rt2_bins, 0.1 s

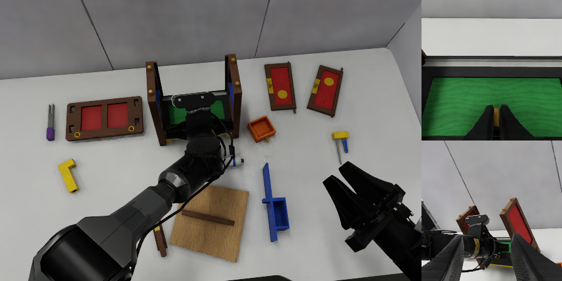R 262 -202 302, 84 55 1, 51 -76 -40, 40. L 489 4 87, 73 3 -69, 4 -100 -1, 5. Camera 156 6 760, 37 -4 -93, -9 -100 1

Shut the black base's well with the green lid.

0 128 128 128 128 128 128 152 127 128 127 128 124 128 255
